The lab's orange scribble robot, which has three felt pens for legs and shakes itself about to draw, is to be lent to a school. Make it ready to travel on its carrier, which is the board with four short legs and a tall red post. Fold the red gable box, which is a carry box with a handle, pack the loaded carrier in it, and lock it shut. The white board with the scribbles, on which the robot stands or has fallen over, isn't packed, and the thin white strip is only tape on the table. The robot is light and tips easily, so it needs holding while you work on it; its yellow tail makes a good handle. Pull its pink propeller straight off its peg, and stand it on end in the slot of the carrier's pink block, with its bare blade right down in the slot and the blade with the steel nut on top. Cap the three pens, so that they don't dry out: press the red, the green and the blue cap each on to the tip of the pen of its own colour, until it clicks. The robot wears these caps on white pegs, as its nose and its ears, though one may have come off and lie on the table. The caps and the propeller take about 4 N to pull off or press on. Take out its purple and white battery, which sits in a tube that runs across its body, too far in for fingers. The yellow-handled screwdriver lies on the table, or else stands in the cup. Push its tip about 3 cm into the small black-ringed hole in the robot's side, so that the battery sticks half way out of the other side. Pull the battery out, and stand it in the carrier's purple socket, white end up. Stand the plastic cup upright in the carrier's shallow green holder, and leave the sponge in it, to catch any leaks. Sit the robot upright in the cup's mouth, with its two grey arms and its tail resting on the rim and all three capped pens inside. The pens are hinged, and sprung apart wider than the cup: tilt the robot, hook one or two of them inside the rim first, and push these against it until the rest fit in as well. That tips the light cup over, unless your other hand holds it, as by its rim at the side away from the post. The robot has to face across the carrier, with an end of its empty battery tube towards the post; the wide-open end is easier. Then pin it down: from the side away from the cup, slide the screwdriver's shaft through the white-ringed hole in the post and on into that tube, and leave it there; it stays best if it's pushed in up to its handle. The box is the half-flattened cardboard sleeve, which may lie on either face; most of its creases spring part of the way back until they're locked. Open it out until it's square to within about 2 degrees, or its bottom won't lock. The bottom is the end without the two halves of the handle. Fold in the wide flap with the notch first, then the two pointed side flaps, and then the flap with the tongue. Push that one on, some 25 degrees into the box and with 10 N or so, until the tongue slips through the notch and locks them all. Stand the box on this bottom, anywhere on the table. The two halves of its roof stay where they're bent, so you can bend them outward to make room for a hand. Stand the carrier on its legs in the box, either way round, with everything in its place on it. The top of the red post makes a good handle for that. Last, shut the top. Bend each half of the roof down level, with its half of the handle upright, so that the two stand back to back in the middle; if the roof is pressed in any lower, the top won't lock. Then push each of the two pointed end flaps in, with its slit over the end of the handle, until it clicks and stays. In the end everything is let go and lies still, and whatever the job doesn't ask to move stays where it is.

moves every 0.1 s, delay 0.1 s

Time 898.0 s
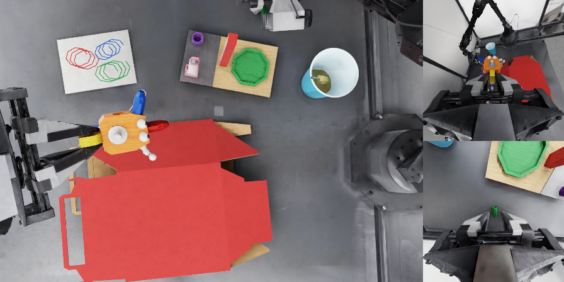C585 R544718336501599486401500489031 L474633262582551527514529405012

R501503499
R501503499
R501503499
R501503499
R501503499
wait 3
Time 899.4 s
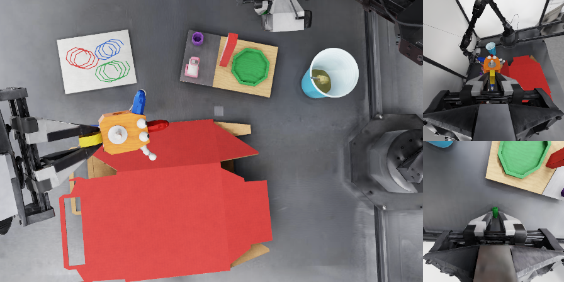C585 R545719335501599486401500489013 L474633262582551527514529405012

R500499500500500500487
R500499500500500500487
R500486500
R500472500
R497461496499501502490 L503500498501499499490
R492453493499502504490 L505502497503498499490
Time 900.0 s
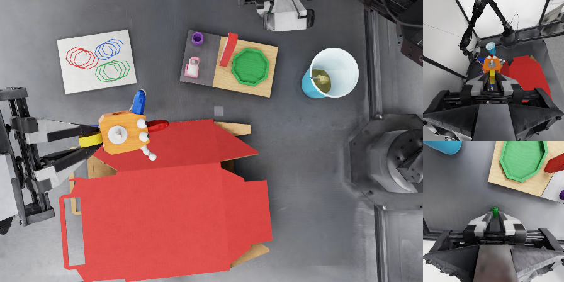C585 R546716334503598483401501489013 L474633262582551528514529405012

R489457483496505506490 L510505493506497498490
R487461476494506507490 L514509490508496498490
R488464471492507508490 L515513489509496499490
R489465468492508507490 L515515490511495499490
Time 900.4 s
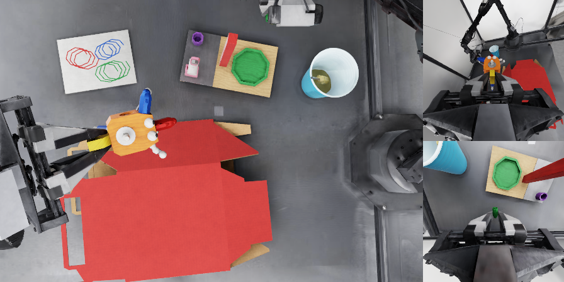C585 R544704328496597476400495496013 L477632261582545535521533408012

R490465467492509506490 L515515490511495499490
R491464467493509506490 L516514490512495499490
R493475477495506504490 L510511493509497500490
R493475477496506504490 L510510493509496499490
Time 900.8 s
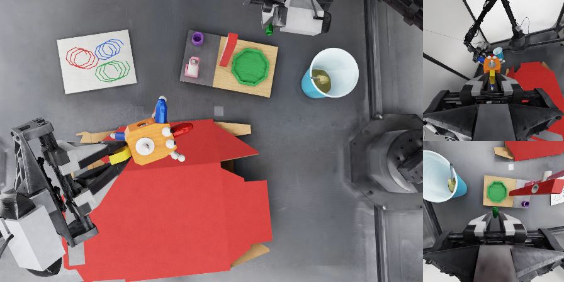C585 R542693318487594468401489507013 L483636258580539545528542414012

R494473473495509504490 L513511493509494498490
R492467468494510504490 L516512489511493497490
R493476477496507503490 L511507492508496498490
R491478475495507503490 L511504492509496497490
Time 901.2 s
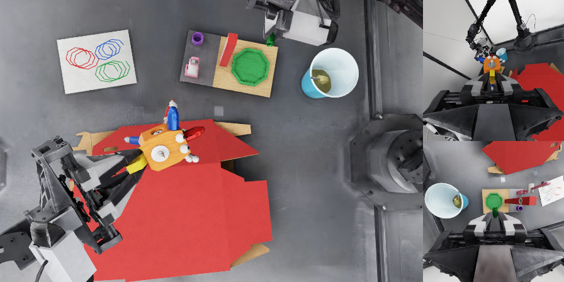C585 R540685309480591464403487519013 L487640255578532554535550420012

R489477471493509504490 L513504492510494496490
R487472466493510504490 L515506490511493496490
R484474463492510504490 L516506488511494496490
R481476462491510505490 L515504490511493495490
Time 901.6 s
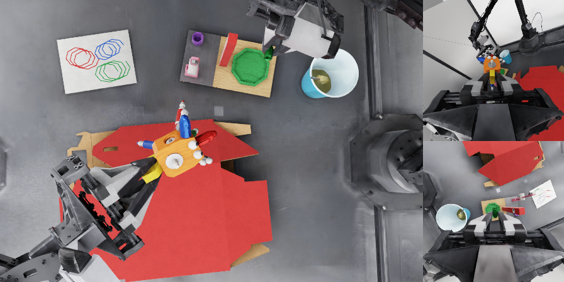C585 R538679302474588460406486530013 L492642253575525561541556428012

R479478461490509505490 L515504490510493495490
R485486474493506504490 L508501493507496496490
R483488474493505504490 L507500494506496496490
R480488471491506504490 L509500493507496496490
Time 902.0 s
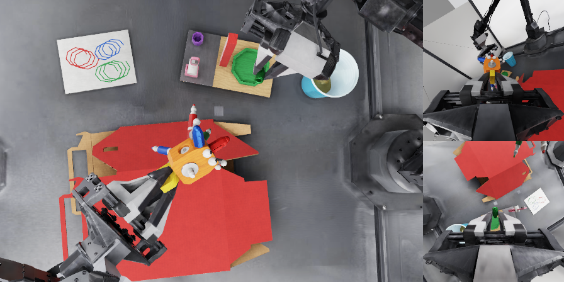C585 R532672289465582454410486542013 L497645250571514569548562438012

R477486466490506505490 L509502492508495496490
R482488474493504504490 L506500494506496496490
R485490478493503503490 L504498494505497497490
R486491480493503503490 L503497496504497497490
